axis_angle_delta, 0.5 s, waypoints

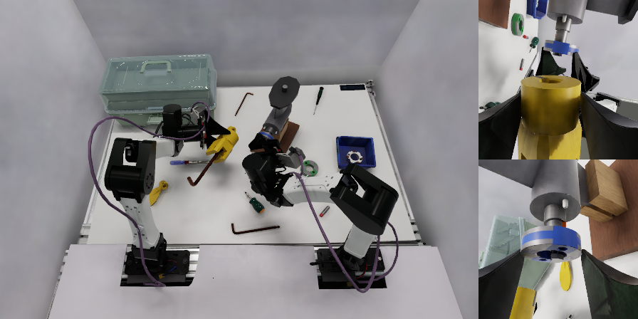R 355 -46 156, 95 -28 -12, -25 -46 -85, 64. L 374 82 155, 17 -97 -15, 16 -13 98, 63. Camera -167 25 946, 50 2 -87, -1 -100 -2

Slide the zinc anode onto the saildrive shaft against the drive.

right position: 1.6 -0.7 -0.3; rotation: 0.91 -0.15 0.39 2.5; gripper: 2.2
left rotation: -0.07 -1.00 0.05 0.1; gripper: 2.1
